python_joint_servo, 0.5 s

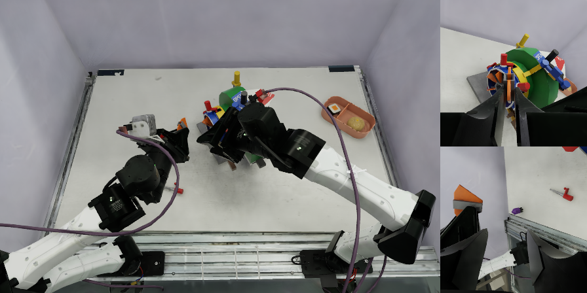R joints 53 80 83 -33 3 74, 234 56 314, 56 65 -51, -8 -57 -82, 50. L joints -55 47 48 -1 -42 -26, 254 126 339, 98 -21 0, -19 -88 44, 11. Camera -165 18 971, 51 2 -86, -1 -100 -2
right.servo_j([0.924, 1.404, 1.457, -0.580, 0.052, 1.300])
right.gripper.move(0.050)
left.servo_j([-0.961, 0.814, 0.830, -0.009, -0.734, -0.447])
left.gripper.move(0.011)

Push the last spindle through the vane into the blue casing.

right.servo_j([0.977, 1.196, 1.072, -0.255, -0.008, 0.864])
right.gripper.move(0.041)
left.servo_j([-0.552, 0.702, 0.798, -0.076, -0.067, -0.001])
left.gripper.move(0.000)
